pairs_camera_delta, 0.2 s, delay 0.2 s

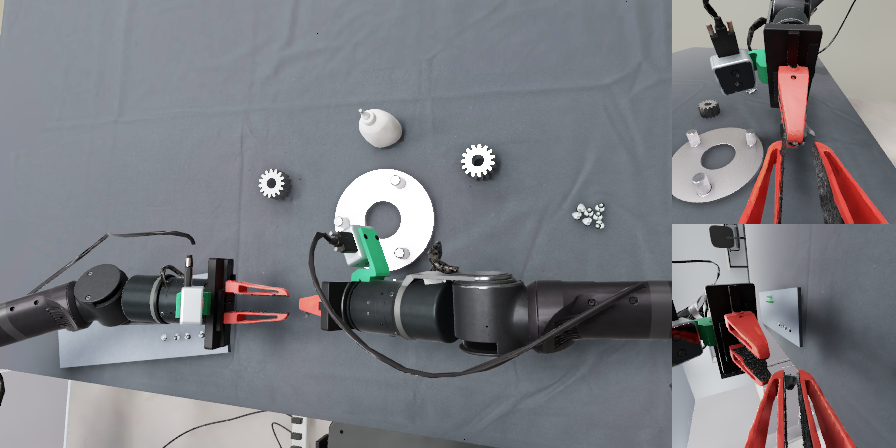R -30 97 643, -73 4 68, 68 7 73, 8. L -69 96 652, 97 1 -23, -3 100 -8, 19. Camera 703, -36 -8 -93

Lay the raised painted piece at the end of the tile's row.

R: position x=+1 y=-2 z=-1 rotation rx=-0.2 ry=+0.1 rz=+0.0 grip=-8 | L: position x=+5 y=+1 z=+0 rotation rx=+0.2 ry=+0.2 rz=+0.2 grip=+1
